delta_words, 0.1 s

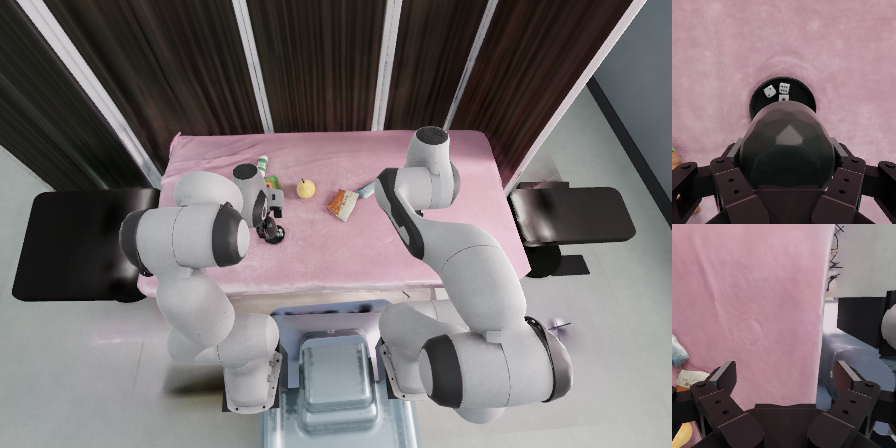R 211 928 542, 2 100 -2, 7 -2 -100, 85. L -258 1149 619, 0 100 0, 8 0 -100, 67. Camera 1233, 0 88 48, 100 0 0

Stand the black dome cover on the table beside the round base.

L left 67 near 3 tipaway 0 close 40
